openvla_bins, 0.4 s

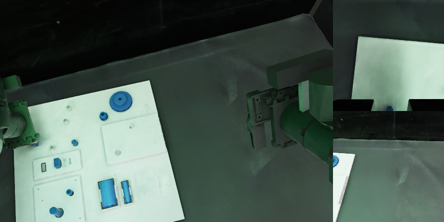R 186 17 563, -23 -37 90, 95 -30 12, 73. L -337 76 772, -11 5 99, 94 -31 12, 6. Camera 757, -2 -42 -91

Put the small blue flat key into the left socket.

128 128 128 128 128 128 253 129 126 115 129 132 128 0
